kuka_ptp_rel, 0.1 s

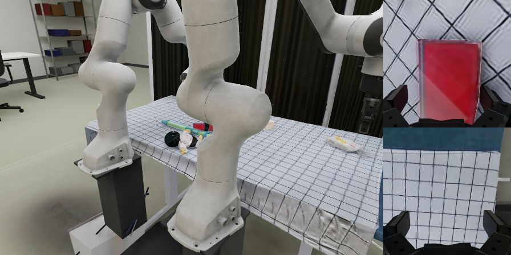R joints -5 -13 -32 -139 -9 128 10, 371 -524 235, 0 0 -100, -100 -9 0, 85. L joints 4 19 -17 -141 77 155 -81, 474 151 31, 30 28 -91, -67 -62 -41, 85. Camera -482 -571 520, 70 60 -39, 65 -76 0

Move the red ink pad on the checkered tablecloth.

R: GRIP(85.0)
L: PTP_REL {A1 0.11, A2 0.21, A3 0.36, A4 0.39, A5 -0.12, A6 0.17, A7 0.60}
L: GRIP(85.0)
